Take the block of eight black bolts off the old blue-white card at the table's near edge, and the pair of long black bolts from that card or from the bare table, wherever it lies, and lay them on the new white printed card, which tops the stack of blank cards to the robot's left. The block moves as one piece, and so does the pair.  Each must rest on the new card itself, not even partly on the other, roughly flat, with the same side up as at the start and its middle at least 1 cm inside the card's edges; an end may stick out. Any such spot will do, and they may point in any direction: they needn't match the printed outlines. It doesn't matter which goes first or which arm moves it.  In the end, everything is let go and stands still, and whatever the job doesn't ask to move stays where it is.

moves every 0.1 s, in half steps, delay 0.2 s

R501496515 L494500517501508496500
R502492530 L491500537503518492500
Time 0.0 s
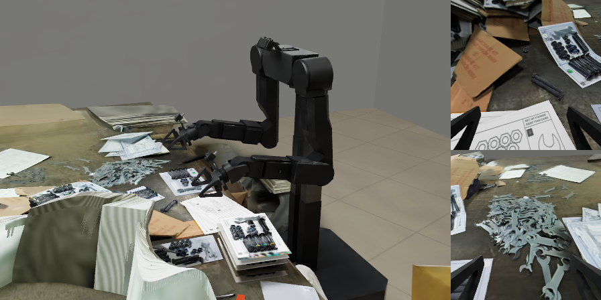C521 R437682753412533467466503594099e547682805 L476686648412538470468501595099e593682676

R502486554 L484498556504530489500
R504482572 L478490560500534487500
R508486573 L473482563498536489500
R507488562 L473482569500538487500
R507490551 L475486568498536487500
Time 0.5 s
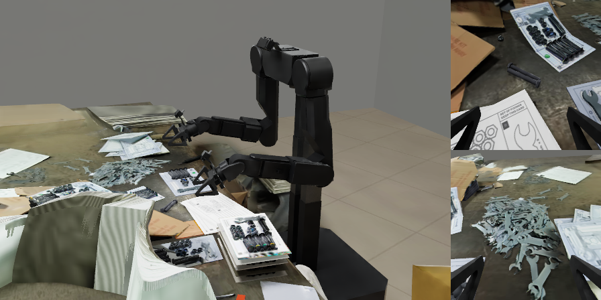C521 R437679763412533466465503594099e548681811 L473689661414551492492501600099e590681671

R507492545 L475486563498536489500
R507494539 L475490568498538487500
R507494534 L475494563495536485500
R506496524 L475500563495536485500
R505500515 L476500566495536485500
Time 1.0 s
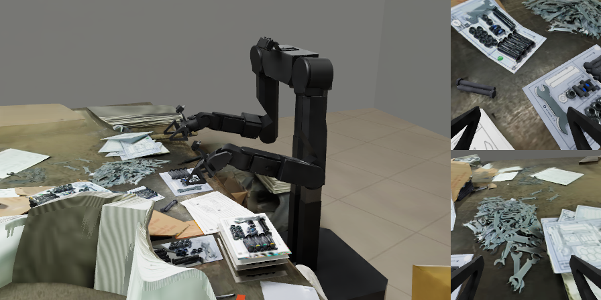C521 R437677771412533466466503594099e549679817 L468687678424562518524501597099e579679663

R508502507 L477500564493536485500
R506502506 L477500564493536485500
R506502506 L474500565493536485500
R506502506 L475500570492536487500
R506502506 L473498575492536487500
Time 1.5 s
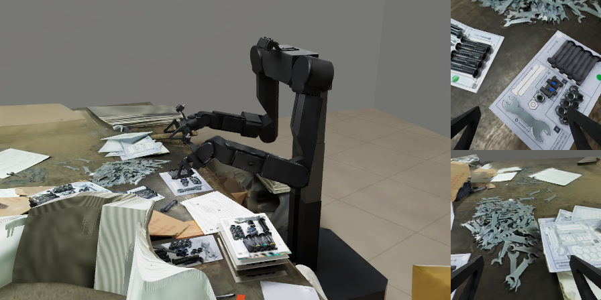C521 R437677772411533467466503594099e549678818 L464687692441573534551501586099e564676658

R506502506 L474496582492538487500
R504500506 L474498578490536488500
R502500505 L475498576490536488500e410456497
L477500577490538488500e405448498
L475502568484538490500
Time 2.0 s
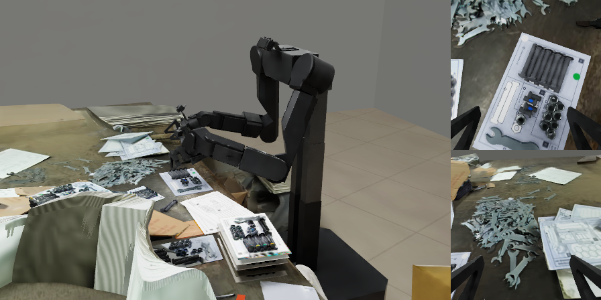C521 R438677772412533467466503594099e550678819 L459687708463583542575501566099e545670658

L483500547494522494500
L489510549496518494500
L493520544492520493500e448460502
L488516545492520493500e441450500
L488514528492516499500
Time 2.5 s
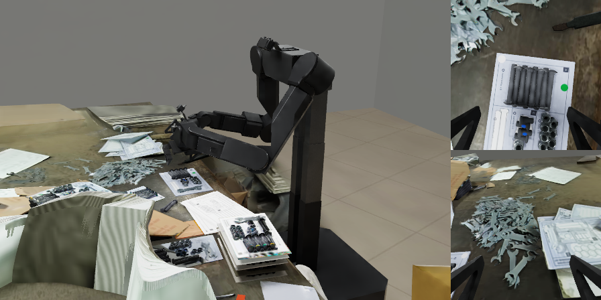C521 R438677773412533467466503594099e550678819 L455688720479589541588500547099e530661659

L493520519498506499500
L501526515499504497500
L502520518e487488502
L501512515e486484497
L500508506498506499500
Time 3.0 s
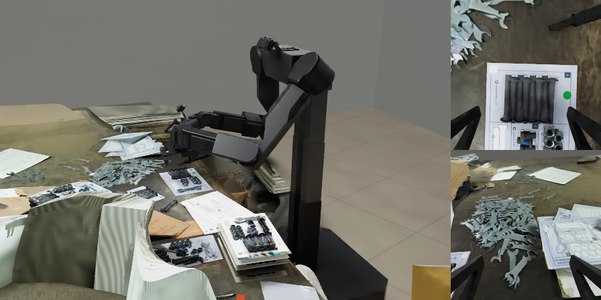C521 R438677773412533467466503594099e550678819 L453693725483591539592500540099e522655659

L498508499
L498514499
L500516500
L500512500
L502506501
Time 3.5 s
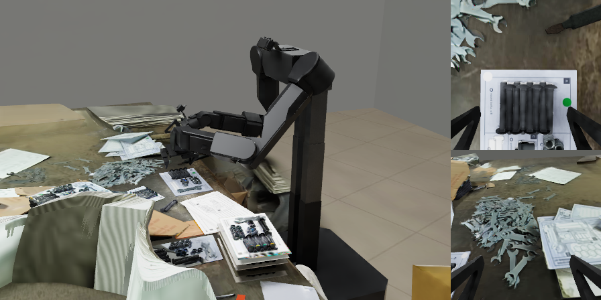C521 R438677773412533467466503594099e550678819 L453695727484590540593499538099e521653659

L501504503
L501504503
L501502503
L501502503
L501502503
L501502503
L501502503
L501502503
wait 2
L508510501500504500500
L513520500500506500500
L511518498
L505516493
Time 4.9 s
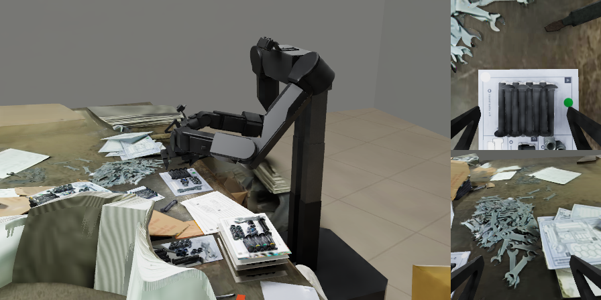C521 R438677773412533467466503594099e550678819 L454696727485590540594500535099e521653659

L502520494
L505524493
L504524495
L505518498
L507518498
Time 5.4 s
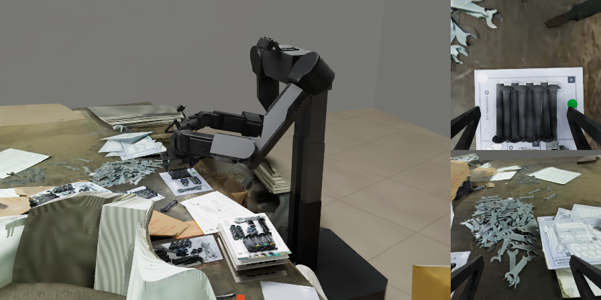C521 R438677773412533467466503594099e550678819 L453699727484590540594501535099e520653659

L506516500
L506518500
L506518500
L508514503
L508510503
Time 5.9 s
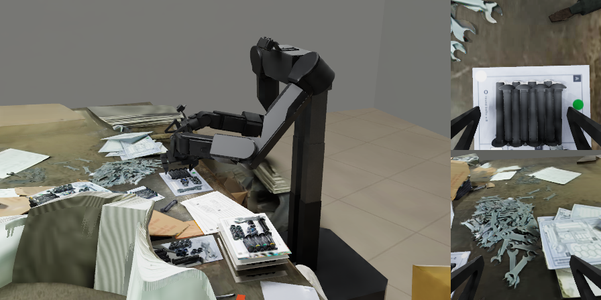C521 R438677773412533467466503594099e550678819 L453701726484590540594501535099e520653659

L508508503
L508508503
L508508503
L508508503
L504504501
hold
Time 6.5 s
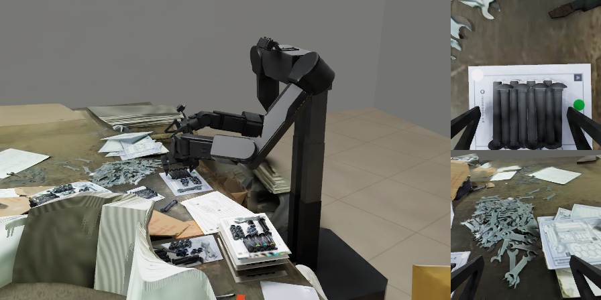C521 R438677773412533467466503594099e550678819 L454703726485591540594500535099e521653659

hold
hold
L500500500500500500460
L500500500500500500460
L500500500500500500460
L500500500500500500460
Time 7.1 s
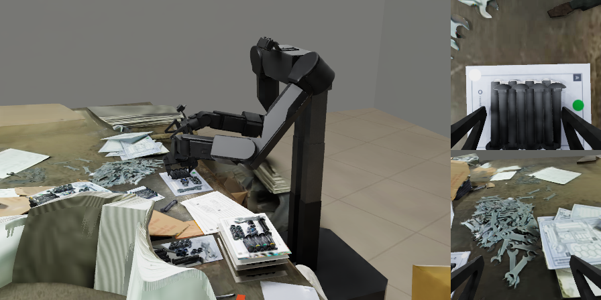C521 R438677773412533467466503594099e550678819 L454703726485591540594500535082e521653660

L500500500500500500460
L500500500500500500460
L497490503
L494480506
L491462507
L488446510
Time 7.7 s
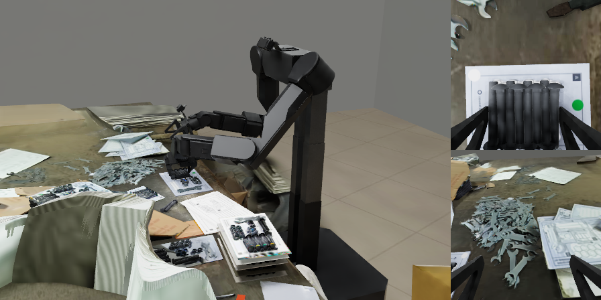C521 R438677773412533467466503594099e550678819 L454703726485591539594500535079e521653660

L490434509
L485416512504502506490
L491408490507500511490
L499412461504496512490
L512438436505494510490e525476424
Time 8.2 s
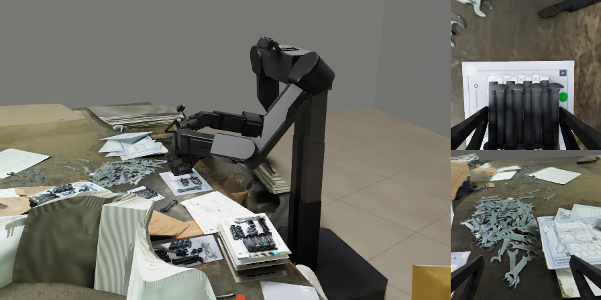C521 R438677773412533467466503594099e550678819 L457697726490592537593496535079e522653658

L520466426504492508490e534476417
L522480433497496508490
L521470448504498508490
L525470454506498506490
L525474454504496506490e535478445
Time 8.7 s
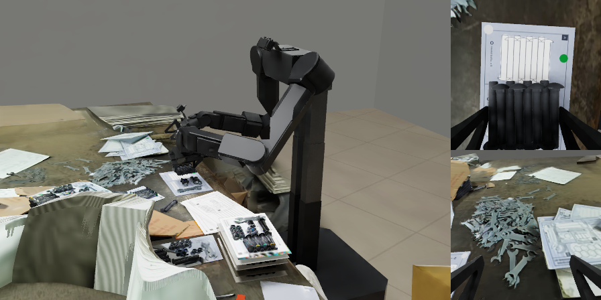C521 R438677773412533467466503594099e550678819 L461692710485593535591499542079e529650644

L528482440503494503490e538472437
L530482434501496504490
L520472445504496508490
L522474451506496506490
L530480447505496504490
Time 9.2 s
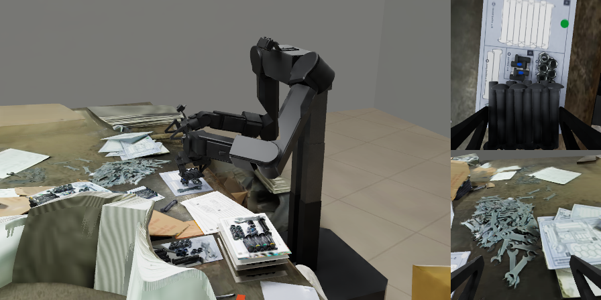C521 R438677773412533467466503594099e550678819 L469691696483592535589499546079e539647632

L527482444503494503490e544472454
L524478439502494505490e545468452
L528478440501496504490
L523476449502496505490
L522478446504494506490
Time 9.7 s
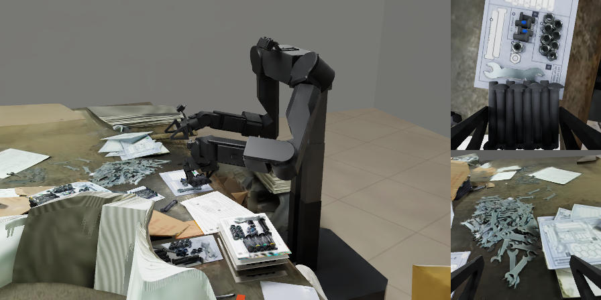C521 R438677773412533467466503594099e550678819 L477691680481592534586499551079e551642622

L527482444505494504490
L526480441503494503490
L524478439501492504490
L524478441502492505490
L524480447502496505490
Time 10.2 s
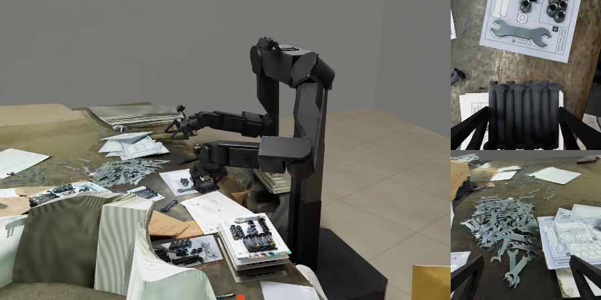C521 R438677773412533467466503594099e550678819 L484691667479592533583499555079e561638615

L524482441502494505490
L521480435502492505490
L522484433501492503490
L523486430499490502490
L521486431501490504490
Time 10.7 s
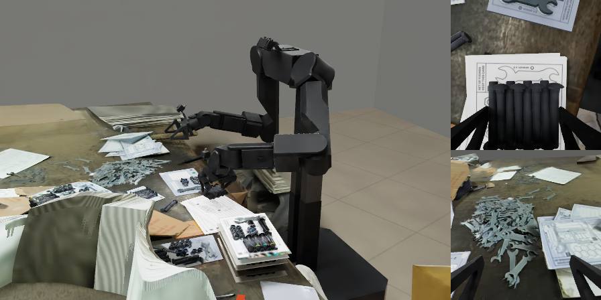C521 R438677773412533467466503594099e550678819 L492691653477591534581499558079e572632610

L519486443501492504490
L513496447499492504490
L506502460499496504490
L505504468
L501504473
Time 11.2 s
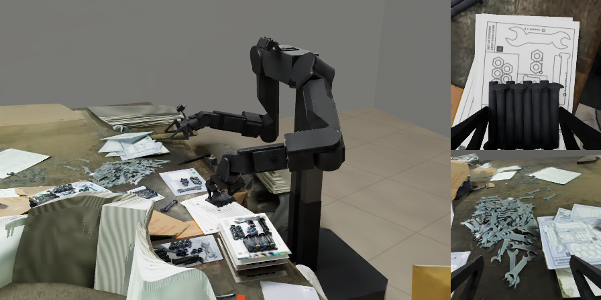C521 R438677773412533467466503594099e550678819 L498693640475591533578499563079e580627607

L497506478501496504490
L495506483
L494504487
L490500492
L489500496
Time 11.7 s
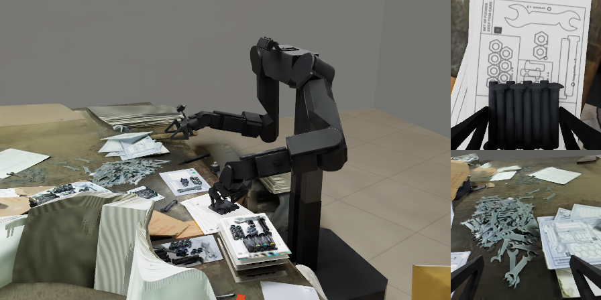C521 R438677773412533467466503594099e550678819 L500698636475591532577499564079e581627607

L490494498
L487494502
L486500503e500516506
L487498506e500516506
L488496509
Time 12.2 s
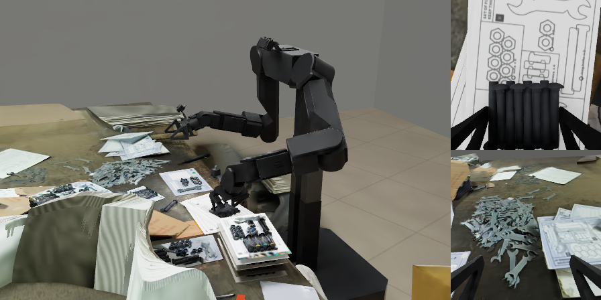C521 R438677773412533467466503594099e550678819 L500699635475592531577499564079e581628608

L491494507
L491494507
L491494507
L491494507
L491494507
L491494507
L491494507
L492494505
L494496504
L496496501
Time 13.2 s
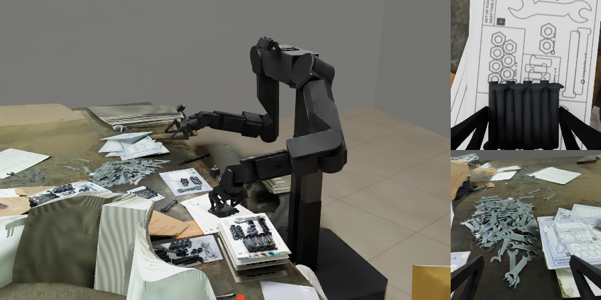C521 R438677773412533467466503594099e550678819 L499699636474591532577500564079e582629608

L496496499
L496496501
L496496501
L496496499
L497496501
L496496499
L498496499
L496496499
L496496501
L496496499499500502522
L496496499499500502522
L498496499500500500521
L500498500500500500505
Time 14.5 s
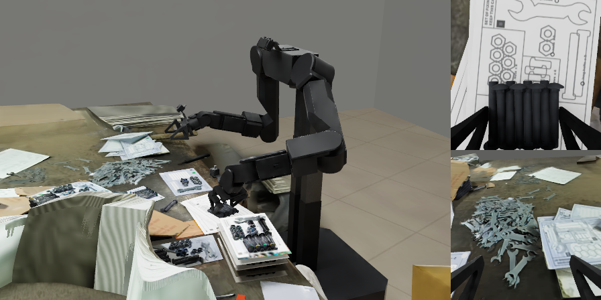C521 R438677773412533467466503594099e550678819 L499699636473591532577500564087e581630608

hold
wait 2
L500486500
L498472499
L495452496
L493438495
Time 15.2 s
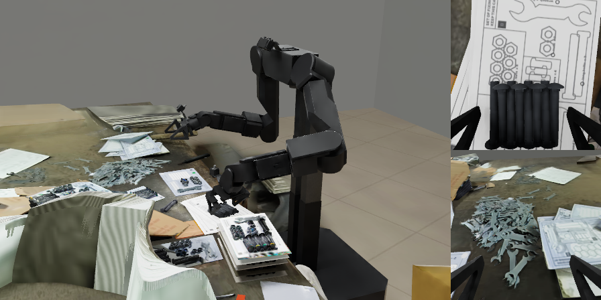C521 R438677773412533467466503594099e550678819 L499699636474591532577499564099e581629608

L470434494495514502496
L450444503495528502500
L431466515499532504492
L429494525500534500494
L434504519496534499491
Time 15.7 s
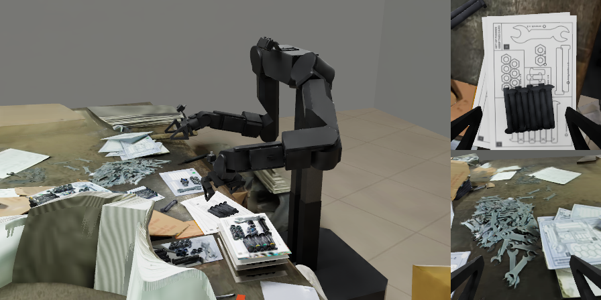C521 R438677773412533467466503594099e550678819 L494687638478591535585500553094e575626607

L429498513496532501494
L430496511496532499491
L429496515496532499494
L427496518496532499491
L426492522499532502495e392436529
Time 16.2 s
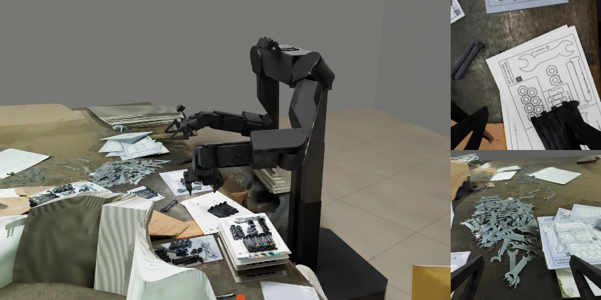C521 R438677773412533467466503594099e550678819 L480688644493593537598500520080e551628614

L428482517497534501491
L435482515494538500494
L439494522492538499491
L444500514488540498495
L467498497490520498500e438442548
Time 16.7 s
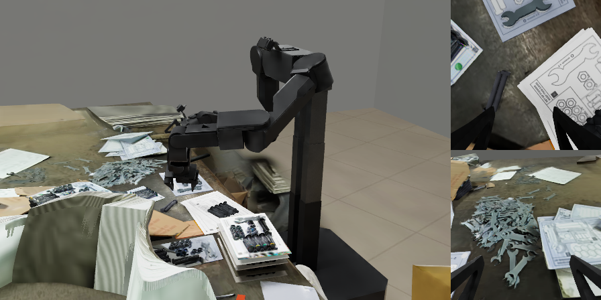C521 R438677773412533467466503594099e550678819 L463687651503592539599502489065e526615623

L473508486487514500495
L472514488496516501495
L471516487490514498500
L472512501493510502500
L482510491495504502500
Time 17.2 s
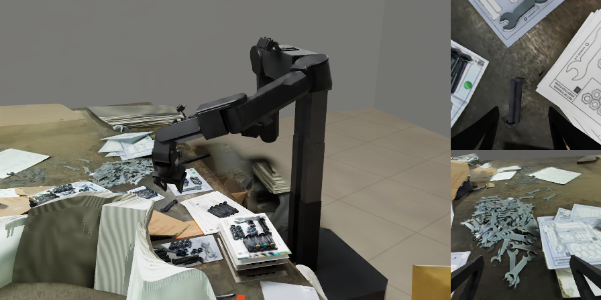C521 R438677773412533467466503594099e550678819 L455691655513593535594500466056e510604636

L492512480
L496514482494500500500
L495508490
L499512497
L501516496
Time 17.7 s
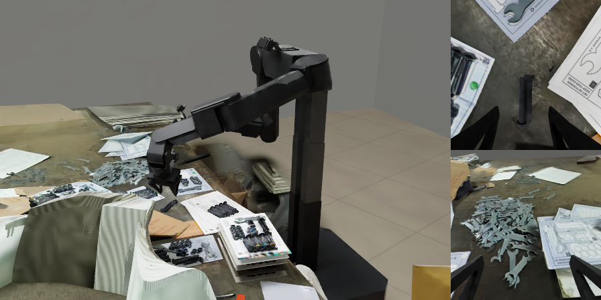C521 R438677773412533467466503594099e550678819 L451693654511594532593501464056e506605642

L505522491
L505520493
L505512493
L502506494
L503504492
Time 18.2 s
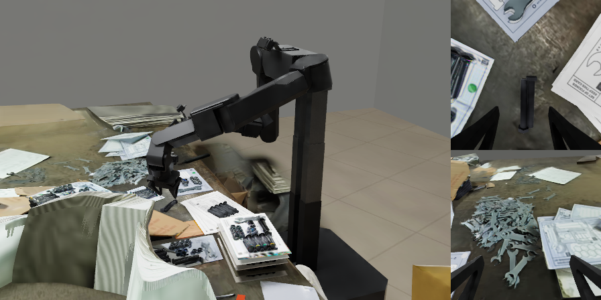C521 R438677773412533467466503594099e550678819 L451695655511594532593501464056e505606643

L502504494
L503504492
L503504492
L503504492
L503504492
L503504492
L503504497
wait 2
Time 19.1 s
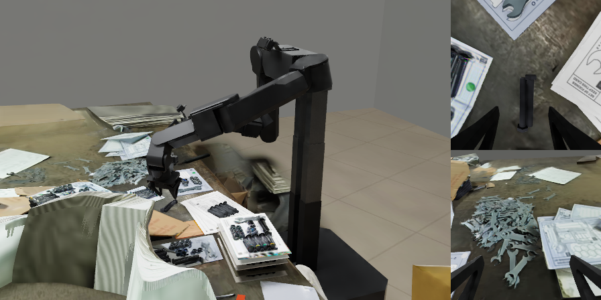C521 R438677773412533467466503594099e550678819 L451695654512594532593501464056e505607644

L506512502501504498488
L509522503501506498488
L510528502500502500491
L506526502
L502518501
L499514497
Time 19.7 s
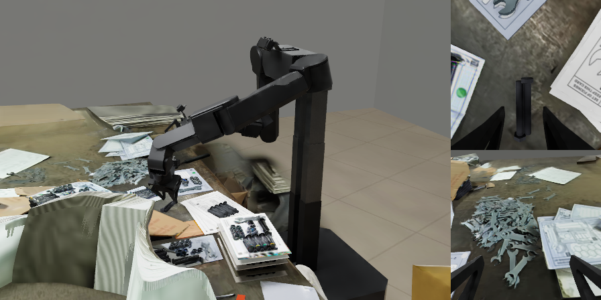C521 R438677773412533467466503594099e550678819 L453700655513594531592500461043e505609644

L498510499
L497512501
L497514501
L498514499
L501512498
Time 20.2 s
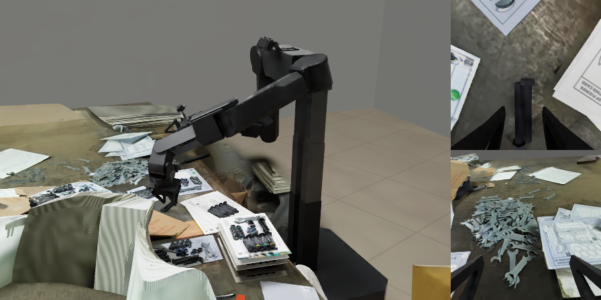C521 R438677773412533467466503594099e550678819 L452703654512594532592501462042e505611646

L501506496
hold
hold
hold
L501500498501500498460
L500500500501500498460
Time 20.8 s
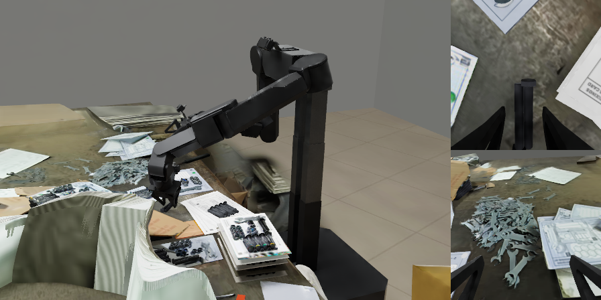C521 R438677773412533467466503594099e550678819 L452704654512594532592501462042e504612647

L499502497498500499473
L500502500497500501481
L500502500497500501481
L500500500500502500481
L499490497
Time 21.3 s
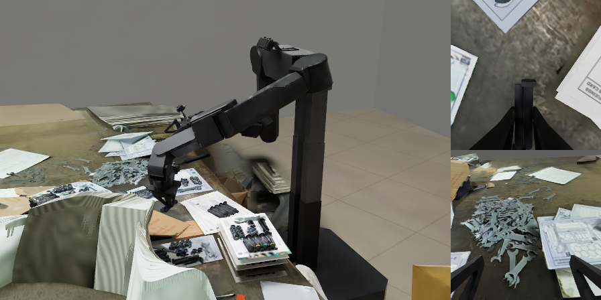C521 R438677773412533467466503594099e550678819 L452704654512594531593500462021e504612648

L497480497
L494462498
L495448496
L489428496
L488418487500498506490
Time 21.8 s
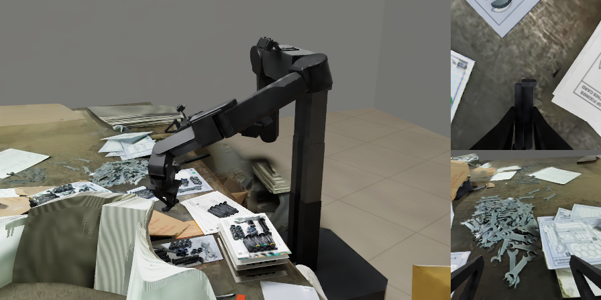C521 R438677773412533467466503594099e550678819 L453703655515594531592498461021e504611647

L515426495502490505490
L541434504505484504490
L563458508507484505490
L569480510507482505490
L569500521510486502490
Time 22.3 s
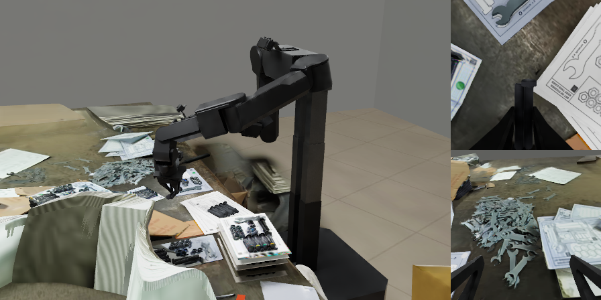C521 R438677773412533467466503594099e550678819 L459688652510595528596498472021e514607633

L571508521508486501490
L563496514507482505490e584540450
L546490508508484507490e564508457
L549508482496490501490
L537512497502490501490
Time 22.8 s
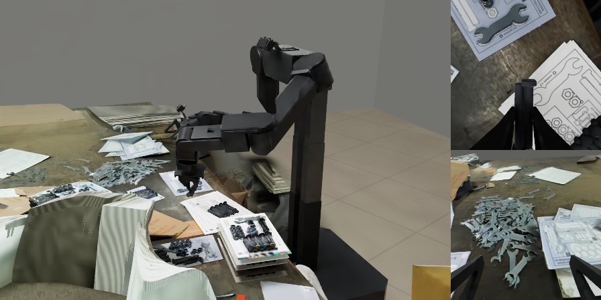C521 R438677773412533467466503594099e550678819 L476691657505594533599499486021e532618619

L533516501502494501490
L524516504e512486490
L511510500502496501490e503478492
L513510492
L496498492
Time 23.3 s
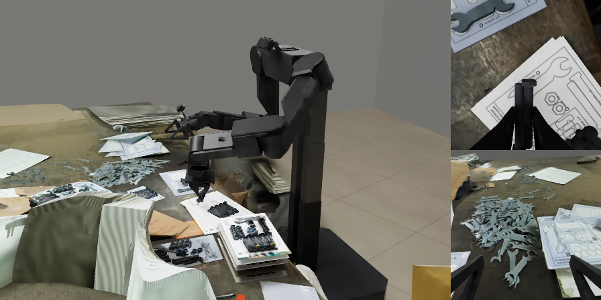C521 R438677773412533467466503594099e550678819 L482697657503594534600499493021e539618615

L496500492
L499506491
L496500492
L499504496e494484498
L501508498e494486500
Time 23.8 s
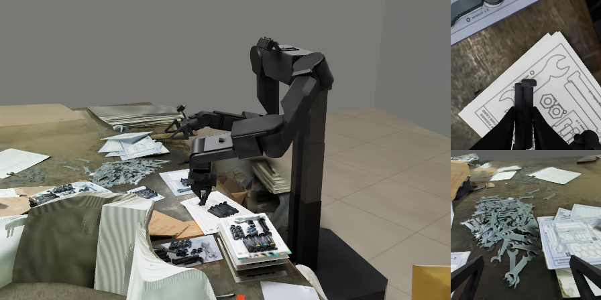C521 R438677773412533467466503594099e550678819 L483699657503594534600500492021e538618615

L505504491
L500498494
L500498494
L501498492
L501498492
L501498492
L501498492
L501498492
L501498492
L501498492
L501498492
L501500496
L501500496
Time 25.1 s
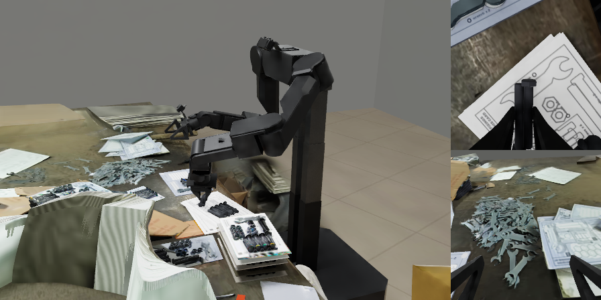C521 R438677773412533467466503594099e550678819 L482700657502594535600501493021e537616616

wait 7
L501500498500500500526
L501500496500500500526
L501500498500500500524
L494496498501498503506
L494494500
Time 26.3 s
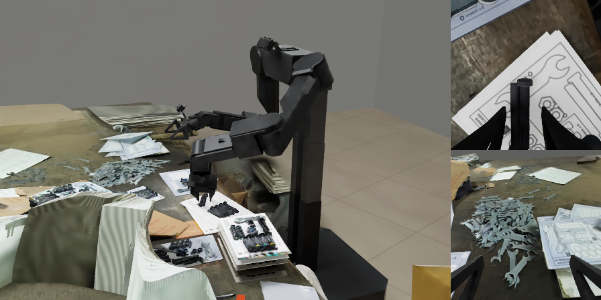C521 R438677773412533467466503594099e550678819 L483700657504594534600499492045e537616615

L492494499
L494492500
L492480499
L490468498
L489446502
L481424500502498505500
L481410500502500507500
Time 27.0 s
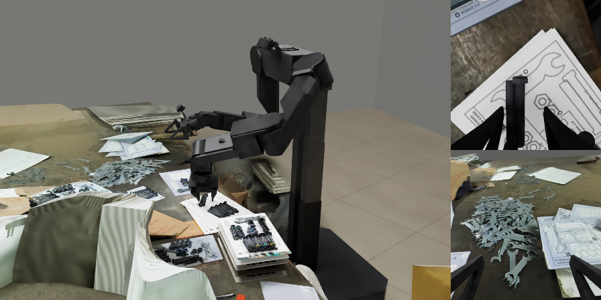C521 R438677773412533467466503594099e550678819 L485699656505594533600497493045e538615615

L482406502502500507500
L486418503502502507500e502438488
L489430502500502506500e501442492
L497458503
L494480504
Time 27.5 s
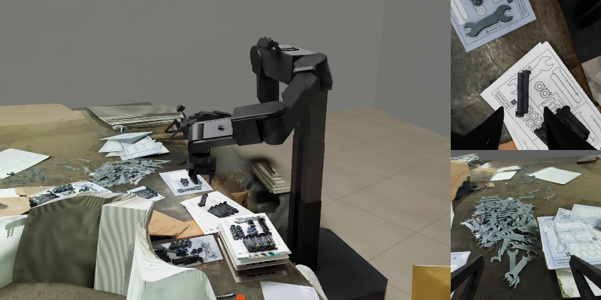C521 R438677773412533467466503594099e550678819 L483682655504594534600498494045e539605612

L498492506
L495490507
L495490507
L495490507
L495490507
L495490507
L494490504
L494490504
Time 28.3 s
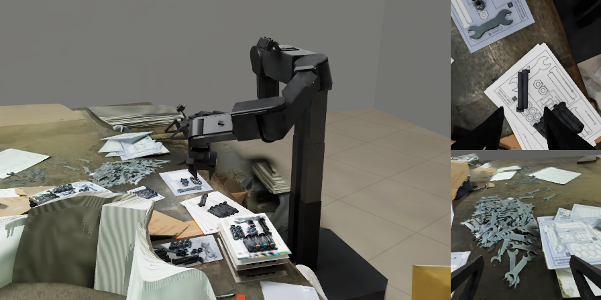C521 R438677773412533467466503594099e550678819 L483679655504594533600498493045e539602612

L494490504
L494490504
L494490504
L494490504
L494490504
L494490504
L494490504
L494490504
L494490504
L494490504
L494490504
L497492503
L496494501
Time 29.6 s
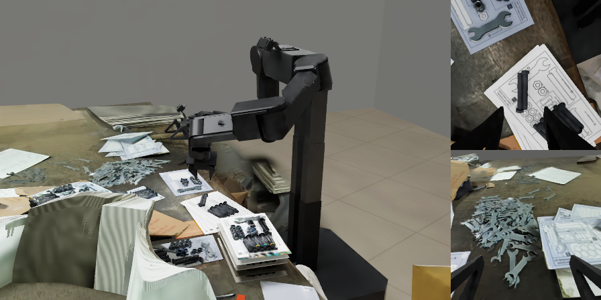C521 R438677773412533467466503594099e550678819 L483679656504594533600498493045e539602612

done
